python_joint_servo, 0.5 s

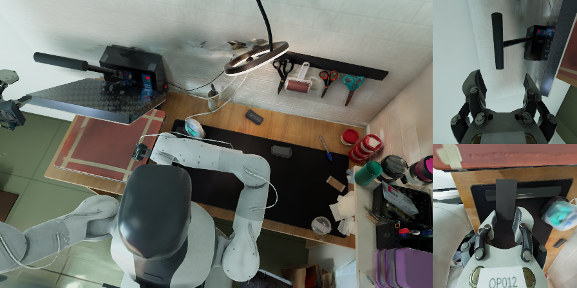R joints 20 -91 -5 -93 15 6 74, 302 154 143, 13 26 -95, 99 -4 13, 36. L joints 52 67 -47 -84 53 -30 67, 269 486 605, 92 -31 -23, -25 -1 -97, 83. Camera -55 -176 1234, 41 11 -91, 25 -97 0
right.servo_j([0.353, -1.596, -0.081, -1.623, 0.256, 0.109, 1.285])
right.gripper.move(0.036)
left.servo_j([0.907, 1.166, -0.817, -1.468, 0.926, -0.519, 1.163])
left.gripper.move(0.083)

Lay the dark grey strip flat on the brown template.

right.servo_j([0.672, -1.636, -0.204, -1.937, 0.383, 0.624, 1.400])
right.gripper.move(0.031)
left.gripper.move(0.084)
